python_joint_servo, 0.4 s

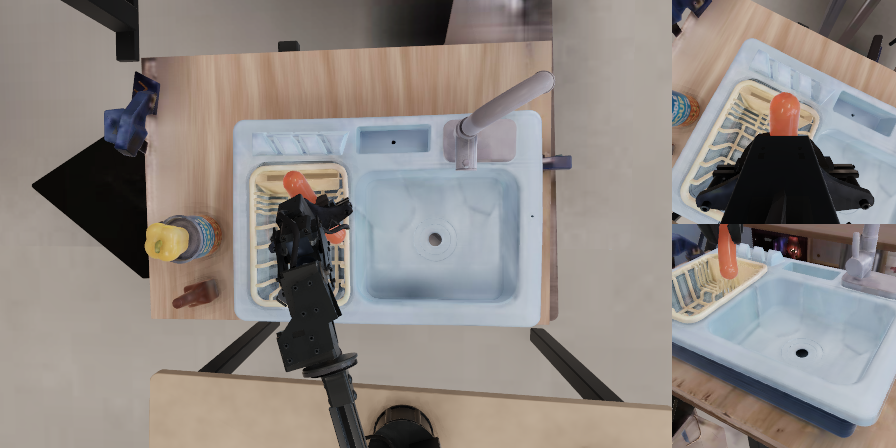R joints 16 -2 8 1 59 -10, 340 102 129, 37 14 -92, 43 -90 4, 22. Camera 349 -6 739, -4 13 -99, -2 -99 -13
arm.servo_j([0.288, -0.041, 0.139, 0.017, 1.032, -0.173])
arm.gripper.move(0.022)

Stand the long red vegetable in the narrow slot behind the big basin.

arm.servo_j([0.160, -0.112, 0.348, 0.011, 0.466, -0.088])
arm.gripper.move(0.009)
